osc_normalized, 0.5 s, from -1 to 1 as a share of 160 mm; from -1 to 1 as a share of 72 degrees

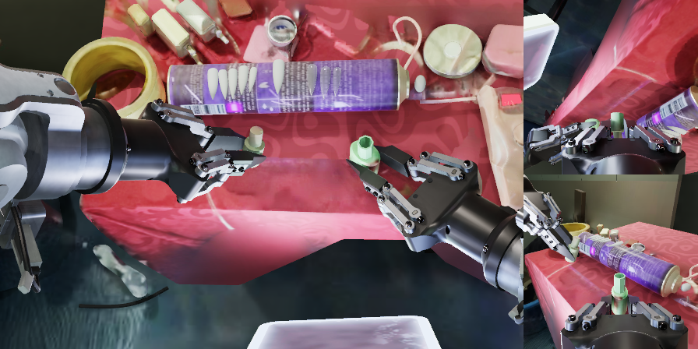R 589 -20 15, 62 67 -40, 73 -68 0, 22. L 579 84 54, 31 -58 -76, 82 57 -10, 19. Camera 299 2 704, 37 10 -93, 4 -99 -10

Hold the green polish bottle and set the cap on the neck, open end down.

[0.000, 0.000, 0.000, 0.000, 0.000, 0.000, 1.00, -0.033, -0.201, 0.106, -0.090, -0.131, -0.138, 1.00]
